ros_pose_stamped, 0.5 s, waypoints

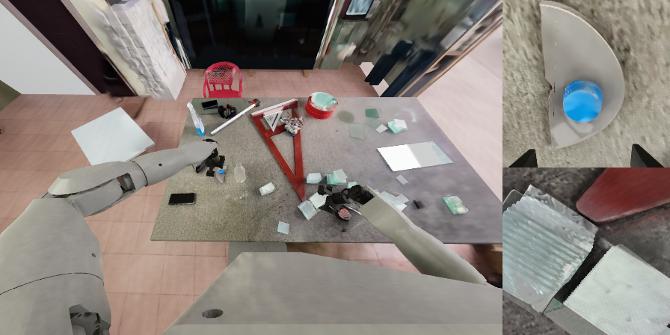R 368 -336 112, 14 31 -94, 91 -42 -1, 89. L 585 268 102, 0 0 -100, 13 99 0, 49. Base. Camera 161 61 884, 47 0 -88, 0 -100 0
right_pose: {position: {x: 0.3681, y: -0.3361, z: 0.1116}, orientation: {x: -0.830, y: -0.531, z: -0.142, w: 0.095}}
right_gripper: {position: 0.0886}
left_pose: {position: {x: 0.5850, y: 0.2679, z: 0.1016}, orientation: {x: 0.067, y: 0.998, z: 0.002, w: 0.001}}
left_gripper: {position: 0.0491}
base: {forward: 0.0000, left: 0.0000, turn_left: 0.000}

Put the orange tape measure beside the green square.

right_pose: {position: {x: 0.3029, y: -0.4748, z: 0.1063}, orientation: {x: -0.853, y: -0.521, z: 0.006, w: 0.001}}
right_gripper: {position: 0.0900}
left_pose: {position: {x: 0.5850, y: 0.2680, z: 0.1016}, orientation: {x: 0.067, y: 0.998, z: 0.001, w: 0.001}}
left_gripper: {position: 0.0502}
